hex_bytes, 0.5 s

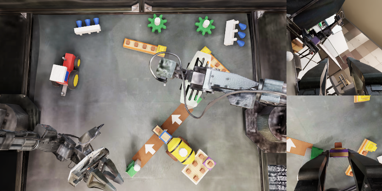R 141 735 145, -4 98 20, 33 -18 93, 30. L -76 667 -165, 84 -25 -48, -42 -86 -29, 34. Camera 861, 0 99 12, 100 1 0

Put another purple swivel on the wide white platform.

8CD5886947C48C477FFFFA6B6A27DB84C93A6E07BE
